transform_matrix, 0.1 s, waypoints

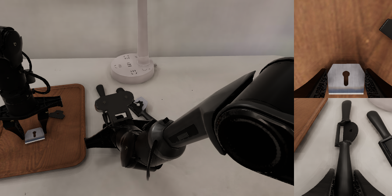R 432 55 12, 79 31 -53, 37 -93 -1, 22. L 412 252 21, 4 2 -100, 36 -93 0, 44. Camera -5 -20 468, 77 -1 -64, -1 -100 0
right matrix: 0.499 0.366 0.786 0.432 0.190 -0.930 0.313 0.055 0.846 -0.007 -0.534 0.012; gripper: 0.022
left matrix: 0.932 0.361 0.041 0.412 0.361 -0.932 0.017 0.252 0.044 -0.001 -0.999 0.021; gripper: 0.044

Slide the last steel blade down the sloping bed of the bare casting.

right matrix: 0.510 0.366 0.779 0.432 0.185 -0.931 0.316 0.055 0.840 -0.017 -0.542 0.011; gripper: 0.018
left matrix: 0.989 0.095 0.110 0.422 0.108 -0.987 -0.122 0.227 0.097 0.133 -0.986 0.071; gripper: 0.040
